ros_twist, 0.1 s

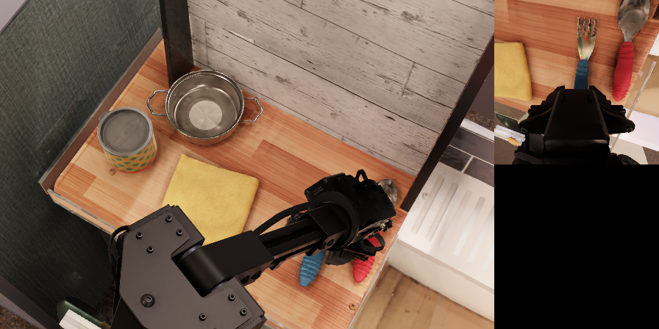R 285 -77 35, -6 24 -97, 20 -95 -25, 31. Camera 26 -142 835, 35 21 -91, 53 -85 0

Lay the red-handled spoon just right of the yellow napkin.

twist: {linear: {x: 0.058, y: -0.045, z: 0.097}, angular: {x: -0.37, y: 0.01, z: 0.03}}
gripper: {position: 0.031}
